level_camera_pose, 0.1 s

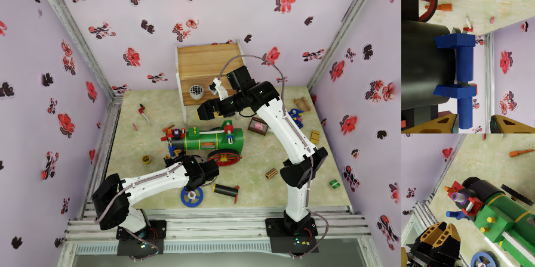R 9 639 475, -77 64 9, 58 62 54, 93. L -131 767 375, -50 41 76, -85 -4 -53, 25. Camera 961, -2 85 53, 100 2 0
R502660369423564509558562554093 L467692344450541576415496447025

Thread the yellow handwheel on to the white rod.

R502660369423564509557562554093 L469688342450538578415497448025
